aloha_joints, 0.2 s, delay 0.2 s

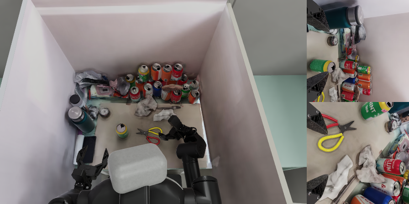R joints 8 -7 6 -119 38 45 66, 411 -127 55, 43 52 -74, 77 -64 0, 92. L joints 74 7 7 -149 9 -3 -7, 265 222 224, 95 -16 -27, -16 -99 2, 92. Camera 35 -42 1292, 40 -2 -92, -2 -100 1
[1.285, 0.119, 0.126, -2.598, 0.154, -0.053, -0.114, 1.00, 0.142, -0.122, 0.102, -2.084, 0.656, 0.783, 1.147, 1.00]

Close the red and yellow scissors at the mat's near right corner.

[1.285, 0.119, 0.126, -2.598, 0.154, -0.053, -0.114, 1.00, 0.039, -0.119, 0.137, -1.952, 0.775, 0.677, 1.321, 1.00]
